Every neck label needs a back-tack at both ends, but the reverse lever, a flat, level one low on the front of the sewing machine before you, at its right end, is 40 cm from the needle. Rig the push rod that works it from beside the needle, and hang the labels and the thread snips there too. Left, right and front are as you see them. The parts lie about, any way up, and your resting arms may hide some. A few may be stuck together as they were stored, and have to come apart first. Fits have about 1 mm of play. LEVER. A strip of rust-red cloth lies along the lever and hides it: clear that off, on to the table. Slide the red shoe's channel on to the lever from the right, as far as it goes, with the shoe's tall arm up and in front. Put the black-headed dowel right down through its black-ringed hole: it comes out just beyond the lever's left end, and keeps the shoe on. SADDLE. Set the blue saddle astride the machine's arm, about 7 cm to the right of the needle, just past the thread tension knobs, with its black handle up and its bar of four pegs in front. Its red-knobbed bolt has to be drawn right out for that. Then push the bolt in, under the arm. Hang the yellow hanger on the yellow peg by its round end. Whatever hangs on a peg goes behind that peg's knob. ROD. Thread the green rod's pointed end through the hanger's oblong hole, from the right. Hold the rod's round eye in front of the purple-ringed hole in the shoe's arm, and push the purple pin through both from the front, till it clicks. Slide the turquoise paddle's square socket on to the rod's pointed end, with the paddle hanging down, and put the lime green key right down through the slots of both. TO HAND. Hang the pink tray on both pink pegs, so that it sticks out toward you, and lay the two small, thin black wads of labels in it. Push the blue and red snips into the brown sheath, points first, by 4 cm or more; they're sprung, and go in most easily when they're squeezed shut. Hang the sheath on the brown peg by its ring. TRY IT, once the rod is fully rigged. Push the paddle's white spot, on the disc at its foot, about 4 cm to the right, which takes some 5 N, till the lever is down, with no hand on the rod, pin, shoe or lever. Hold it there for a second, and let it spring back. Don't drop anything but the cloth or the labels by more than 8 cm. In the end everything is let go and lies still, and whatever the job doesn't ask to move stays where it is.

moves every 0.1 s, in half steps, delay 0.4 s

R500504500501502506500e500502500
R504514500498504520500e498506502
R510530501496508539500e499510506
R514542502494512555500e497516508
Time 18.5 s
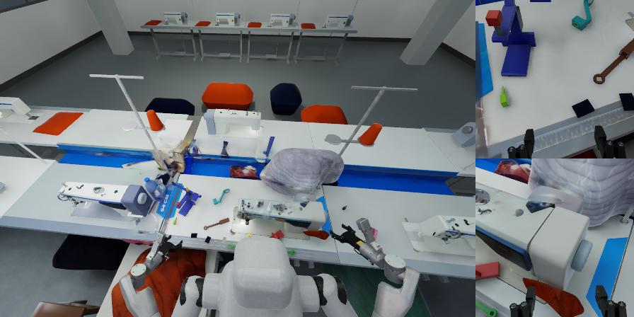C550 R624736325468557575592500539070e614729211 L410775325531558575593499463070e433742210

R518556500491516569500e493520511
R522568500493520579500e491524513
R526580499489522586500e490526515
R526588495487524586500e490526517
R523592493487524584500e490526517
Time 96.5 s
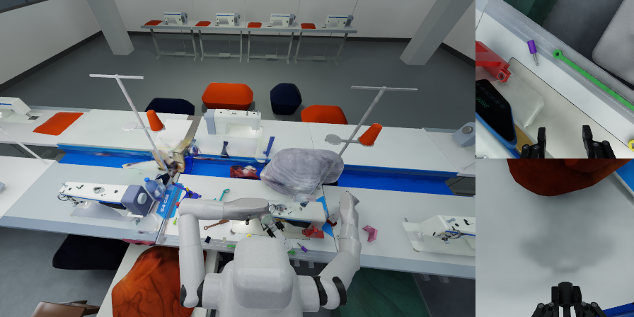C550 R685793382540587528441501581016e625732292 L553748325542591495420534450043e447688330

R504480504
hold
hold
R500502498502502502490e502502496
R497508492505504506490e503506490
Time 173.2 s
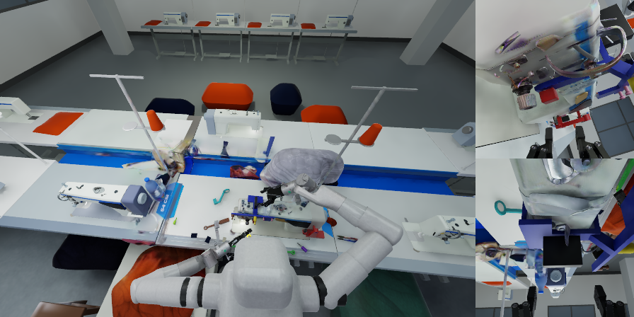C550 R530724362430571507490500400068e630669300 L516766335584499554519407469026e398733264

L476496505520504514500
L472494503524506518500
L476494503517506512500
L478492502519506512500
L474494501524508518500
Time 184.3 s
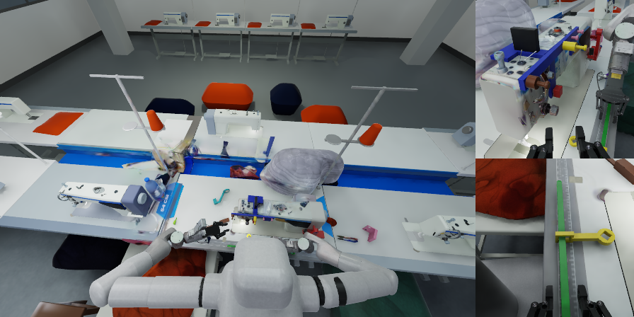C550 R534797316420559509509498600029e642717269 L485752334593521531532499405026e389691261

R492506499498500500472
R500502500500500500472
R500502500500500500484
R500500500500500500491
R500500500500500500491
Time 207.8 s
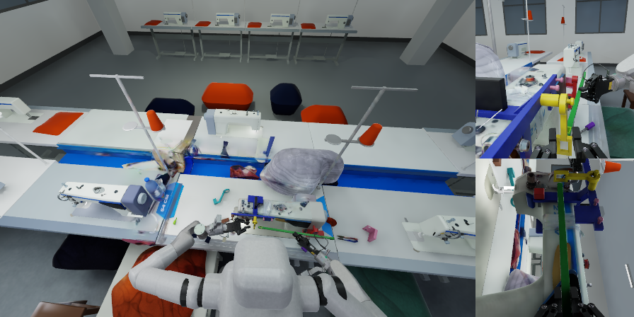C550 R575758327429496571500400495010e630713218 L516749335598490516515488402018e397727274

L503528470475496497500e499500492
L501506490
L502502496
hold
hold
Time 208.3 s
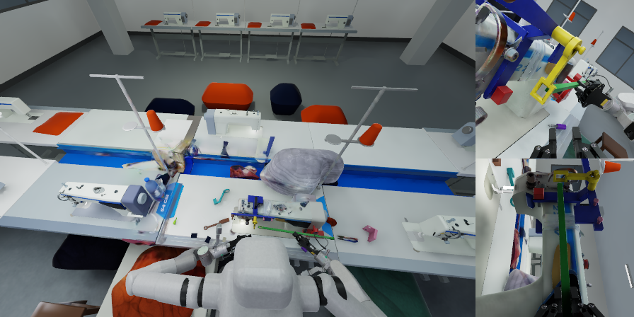C550 R575758327429496571500400495010e630713218 L518763323594493535523438425018e396727270

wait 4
L515496504492496497500e506512499
L548490515468488483500e524546497
L585484519440482468500e549586489
L608480508421482462500e569606472
L610474492415488461500e582604459
L594468480428494464500e578584455
L560474481455498475500e555552466
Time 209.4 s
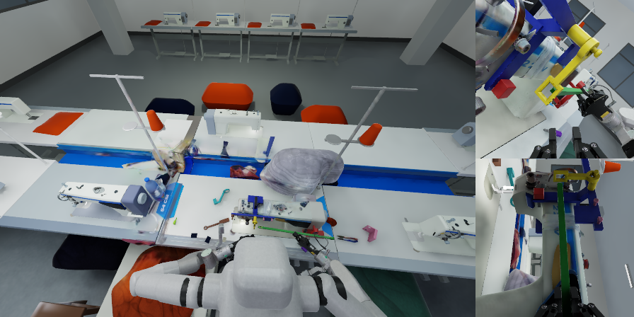C550 R575758327429496571500400495010e630713218 L527763326589494545521419446018e401735268

L525484491483500488500e524520483
L504496500
hold
hold
hold
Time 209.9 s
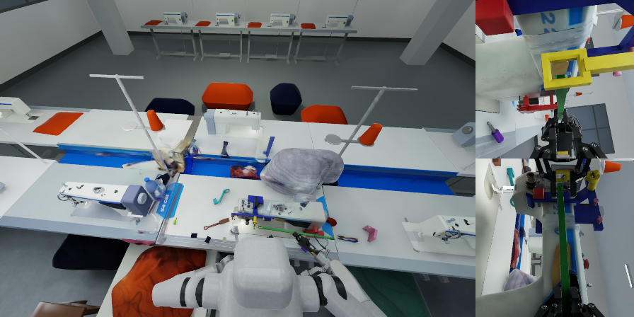C550 R575758327429496571500400495010e630714218 L546758323585498552501400495018e415753261

R490500501
R478500504500498500491
R470500503
R470500505
R468498505
R470498505500498500491
R480498502
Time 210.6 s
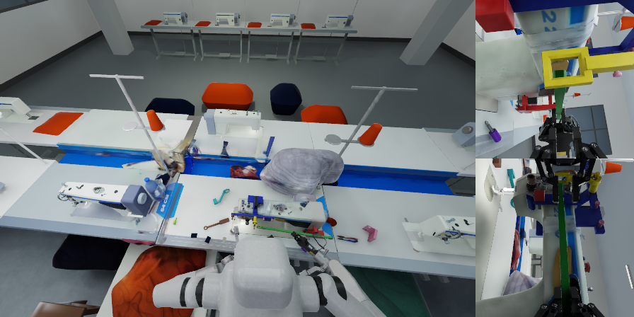C550 R572759328429497570500400495010e630714218 L546758323585498552500400495018e416753260

R482498502
R480500502500498500491
R480500502
R482500502
R482502502
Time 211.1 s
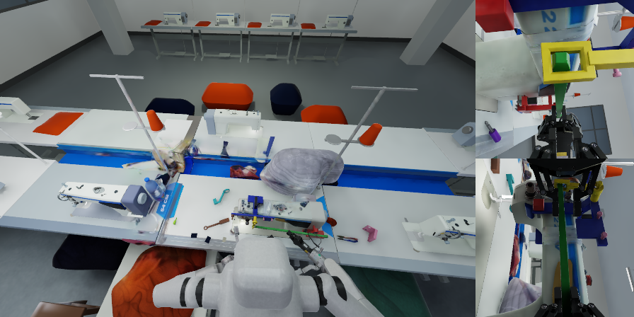C550 R567758329429497570500400495010e630717219 L546758323585498552500400495018e416753260

R482502502
R486502500500498500491
R486502500
R488504499
R488504499
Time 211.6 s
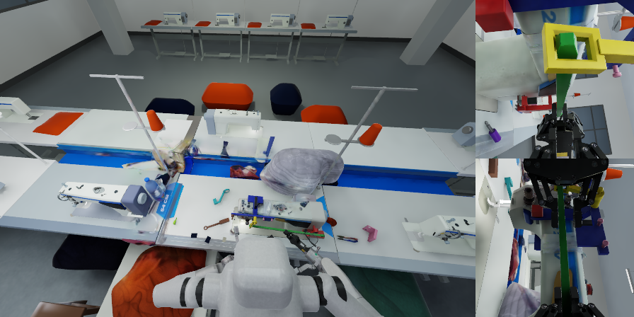C550 R562758330428496570500400495010e629719219 L546758323585498552500400495018e416753260

R488504501
R490504501
R490504499
R492504499
R492506499498496498491
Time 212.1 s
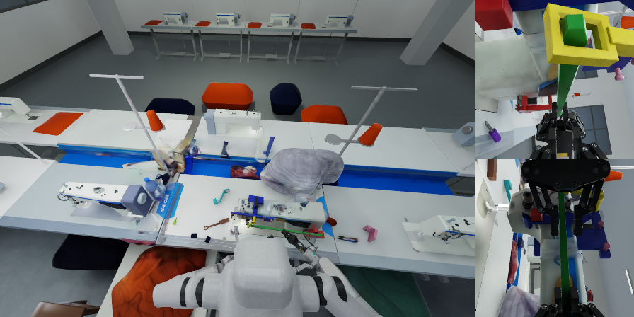C550 R560758330428496569500400494010e629720220 L546758323585498552500400495018e416753260

R492506499
R492506497
R492506497
R490506497
R490506497
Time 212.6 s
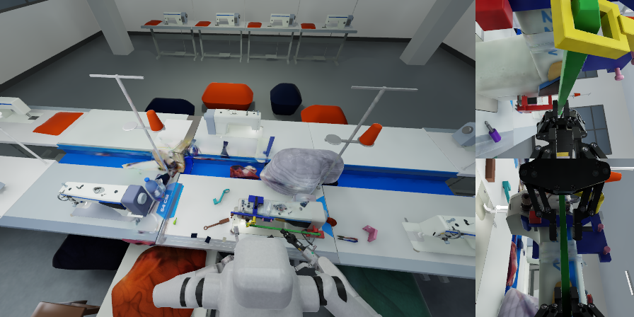C550 R558757331428496569500400494010e629721220 L546758323585498552500400495018e416753260

R492508497
R492508499
R492508499
R492506499
R494506497
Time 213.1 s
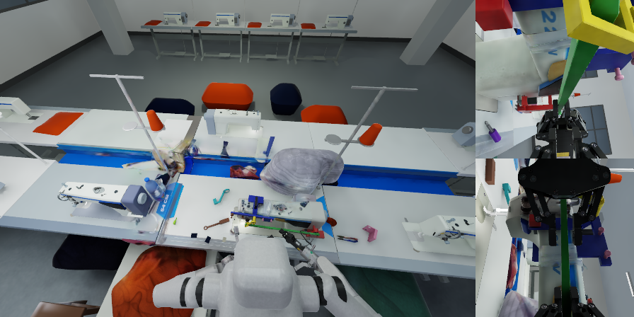C550 R557757331427496568501400495010e629721221 L546758323585498552500400495018e416753260

R496506496
R498506496
R498506496
R498506496
R498506496
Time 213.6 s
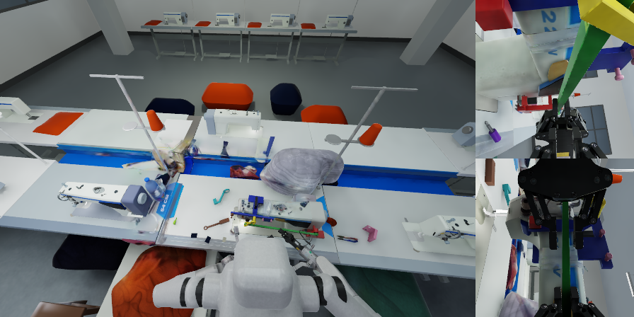C550 R556758331427496568500400495010e628722221 L546758323585498552500400495018e416753260

R498504498
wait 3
R508502499
R516502498
R520500498
R520496498
R518496500
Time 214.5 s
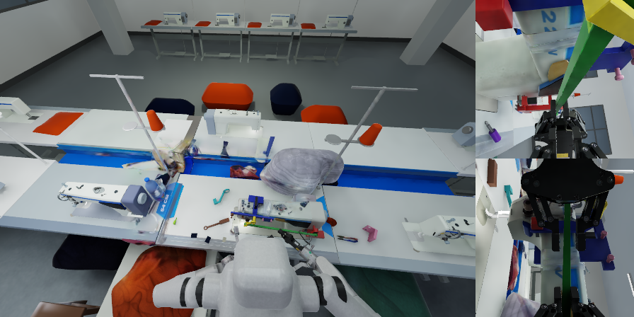C550 R555758331427497568500400495010e628722221 L546758323585498552500400495018e416753260

R516496500
R516496500
R514496500
R514496502
R514496502
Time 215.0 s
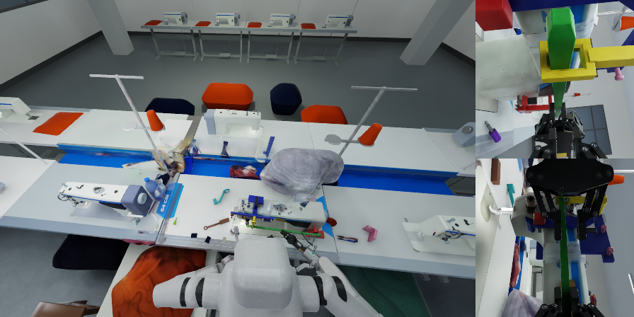C550 R559759330426497568499400495010e629720220 L546758323585498552500400495018e416753260

R512496501
R510496501
R510496501
R510496503
R510498503
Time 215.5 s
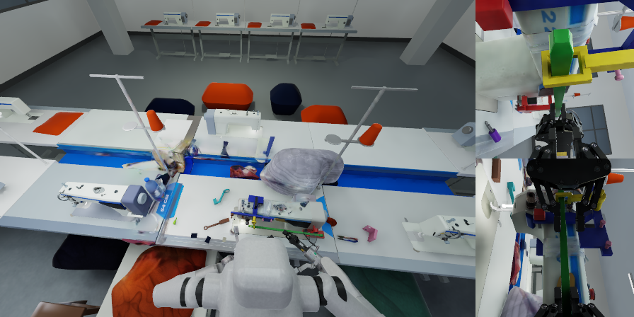C550 R562759329426497568499400495010e630719220 L546758323585498552500400495018e416753260

R510498501
R510496501
R510498501
R510498501
R510498503
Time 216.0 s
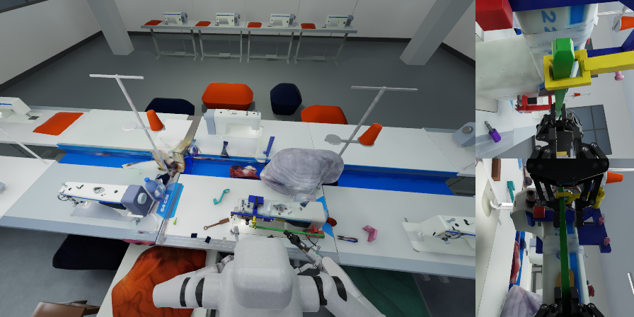C550 R563759329426497568500400495010e630718220 L546758323585498552500400495018e416753260

R510498503
R510498501
R510498501
R508498501
R506498503
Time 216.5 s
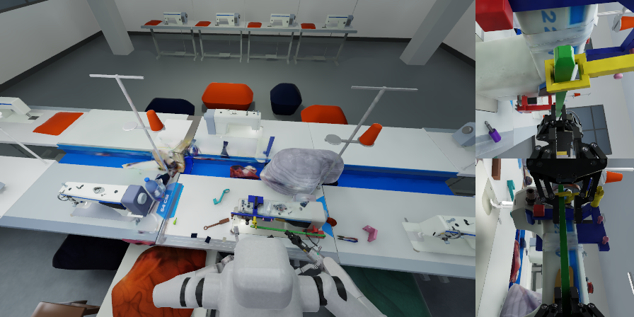C550 R565758329426497568500400495010e630717220 L546758323585498552500400495018e416753260

R504498504
R504498504
R504498502
R504498502
hold
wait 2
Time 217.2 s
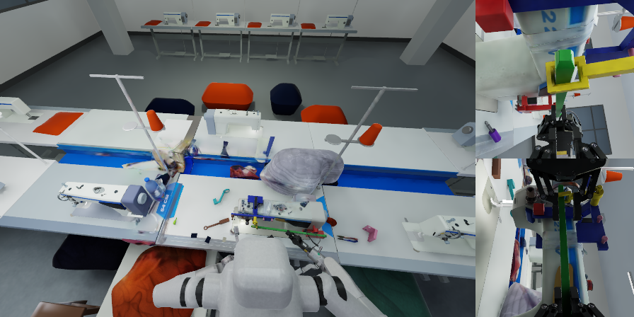C550 R566758329427497568500400495010e630717220 L546758323585498552500400495018e416753260

hold
R494498501498498502491
R490498503
R486496504496498502491
R484494502
R480494500
R480494502500498502491
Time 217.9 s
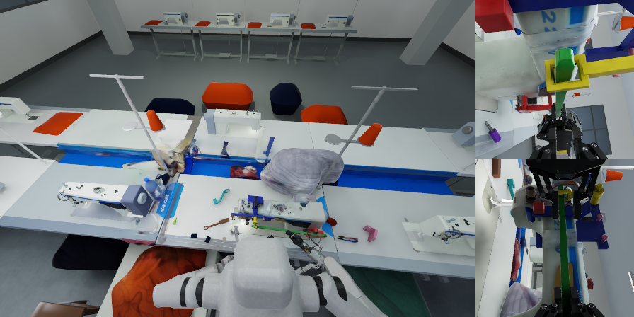C550 R566758329426497568500400496010e631717220 L546758323585498552500400495018e416753260

R482494502
R484494502
R484494502
R486494502
R488494501
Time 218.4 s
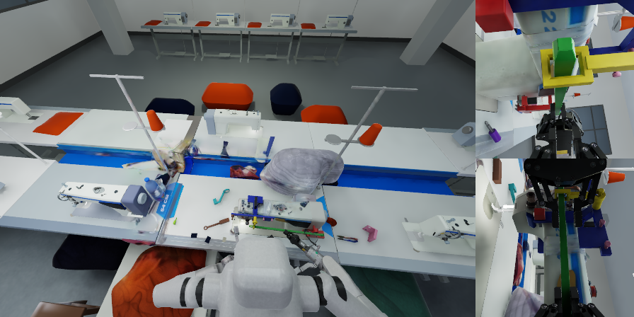C550 R563759330426498567501400498010e631718221 L546758323585498552500400495018e416753260

R488496501
R488496501
R488494501
R490494503
R490494501
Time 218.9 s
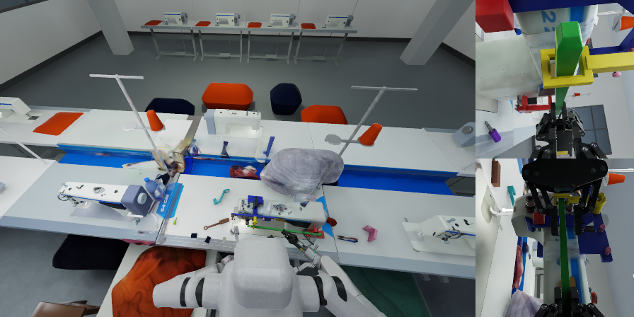C550 R560758330426498567501400498010e630719221 L546758323585498552500400495018e416753260

R490494501
R492496501
R492496501
R492496501
R492494501
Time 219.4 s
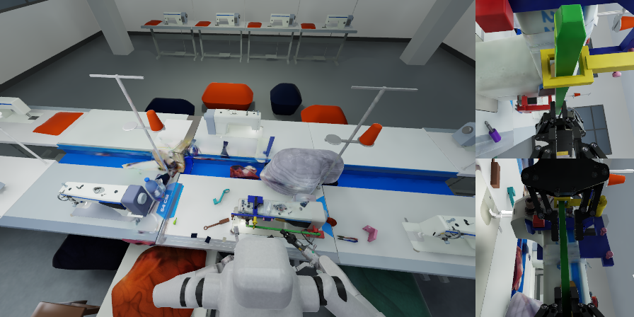C550 R558758330426498567501400498010e630720222 L546758323585498552500400495018e416753260

R490494501
R490494501
R490494501
R490496501
R492496501
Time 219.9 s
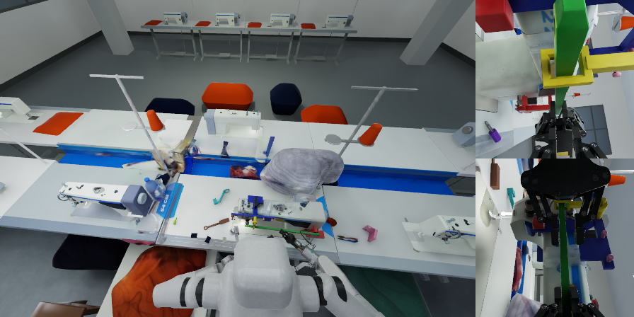C550 R557758330426498567501400498010e630721222 L546758323585498552500400495018e416753260

R496494500
R498494500
R498494500
hold
hold
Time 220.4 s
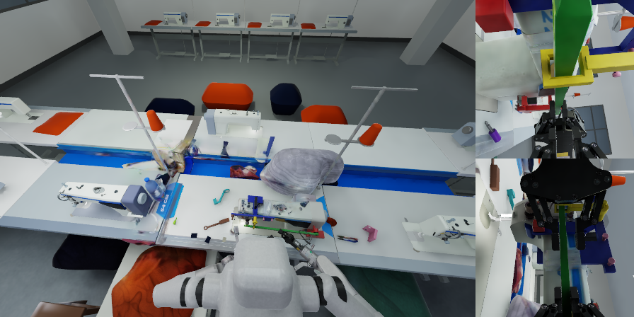C550 R555758330425498567501400498010e629721222 L546758323585498552500400495018e416753260

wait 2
L497500510498500502509
L496498517496500502509
L494494521498500502506
L496496519
L496496519498500500500
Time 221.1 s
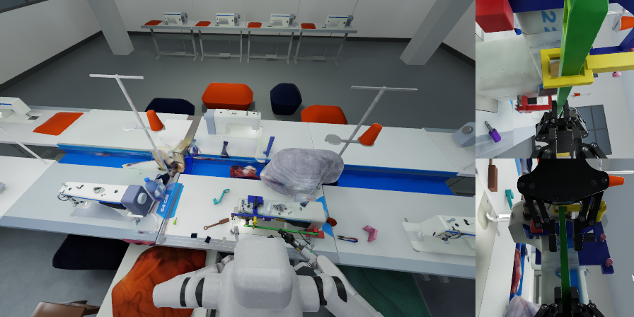C550 R555758330426498567501400498010e629721222 L546759323586499552501400496021e415753261

L496498517
L496498515
L495500513498500502500
L495500513
L497498512
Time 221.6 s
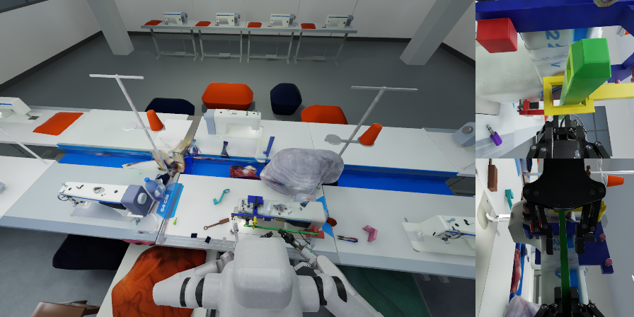C550 R555758331426498567501400498010e629721222 L545758327586501552501400499027e415753263

L497498510
L497500510
L497500510
L497500510
L499498510
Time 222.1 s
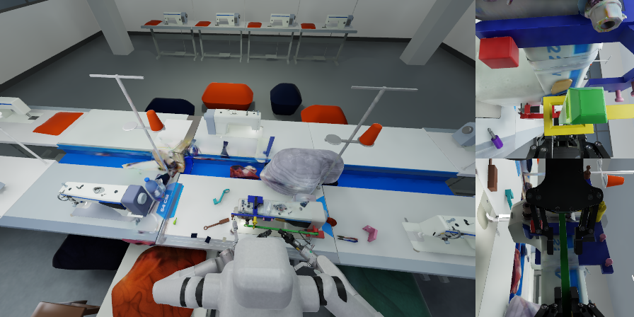C550 R555758331426498567501400498010e629721222 L544758330586502552502400500027e415752264

L499498510
L497498510
L497498510
L497500510
L499500508
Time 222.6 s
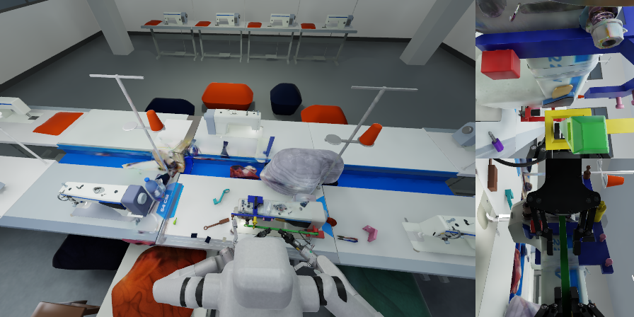C550 R555758331426498567501400498010e629721222 L543758332586502552502400500027e415752265

L498500504500500500473
L500498502500500500473
L500498502500500500484
L500500502500500500491
L500500502500500500491
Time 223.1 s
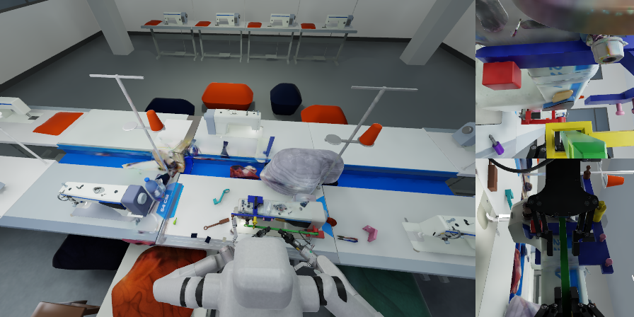C550 R555758331426498567501400498010e629721222 L543758333586502552502400500015e415752265

L500500502500500500491
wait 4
R498502500500500500516
R498502500498500500516
R500502500498500500513
L500496500
hold
hold
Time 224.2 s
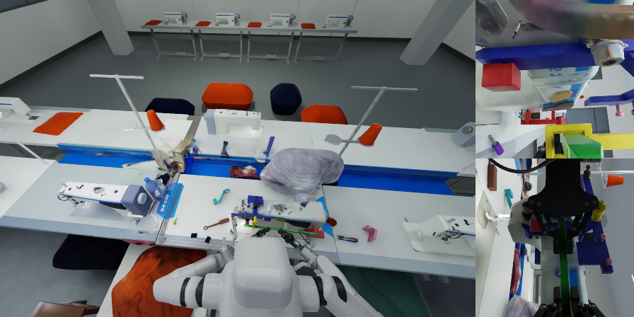C550 R555758331426497567502400498022e629721222 L543758334586502551503400500010e415752266

hold
R509502491
R518500484
R522504481
R520504482
R518504482
R516504484
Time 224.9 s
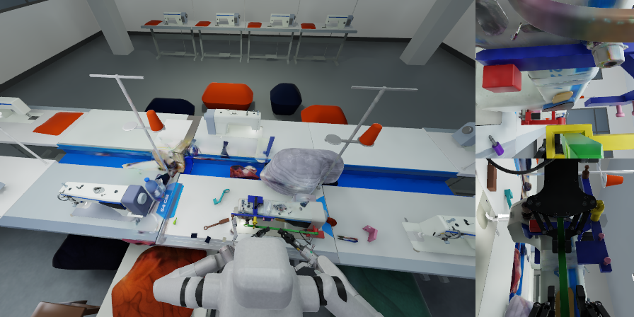C550 R556757330426497567502400498024e630720221 L543758334586502551502400500010e415752266

R515504486
R511504491
R513474489
R517442486
R507460487
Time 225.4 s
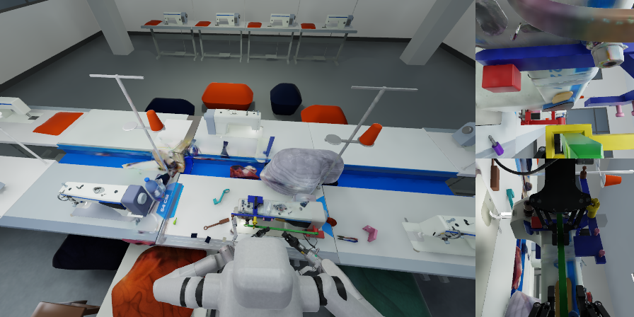C550 R561757325426497567502400498024e630714218 L543758334586502551502400500010e415752266

R501492492
hold
hold
hold
R506504501496504502500e493500491
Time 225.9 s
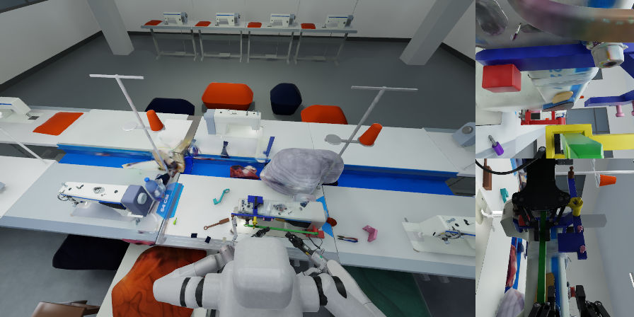C550 R564751323426498567502400499024e629709215 L543758334586502551502400500010e415752266

R524516499483514508500e477496472
R544530493463526514500e456488448
R556540480452532519500e436476431
R560540461448534524500e422468426
R555534448450532526500e416458429
R544522443458526523500e417456441
